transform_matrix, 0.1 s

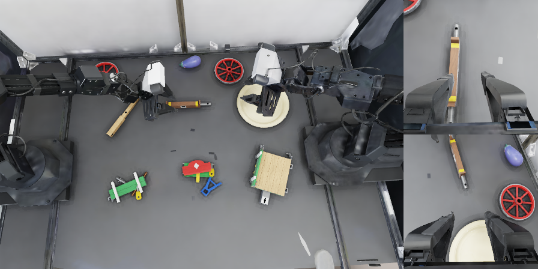R 159 -167 189, 32 60 -74, 94 -31 16, 39. L 181 40 80, 0 -72 -70, -100 -2 2, 36. Camera -162 -30 810, 31 -1 -95, -6 -100 -1
right matrix: 0.130 0.938 0.320 0.159 0.742 -0.306 0.597 -0.167 0.658 0.160 -0.736 0.189; gripper: 0.039
left matrix: 0.027 -1.000 0.000 0.181 -0.697 -0.019 -0.716 0.040 0.716 0.019 -0.698 0.080; gripper: 0.036

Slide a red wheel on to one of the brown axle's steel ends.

right matrix: 0.188 0.931 0.312 0.187 0.802 -0.329 0.498 -0.162 0.566 0.157 -0.809 0.179; gripper: 0.038
left matrix: -0.011 -1.000 0.000 0.206 -0.729 0.008 -0.685 0.022 0.685 -0.007 -0.729 0.062
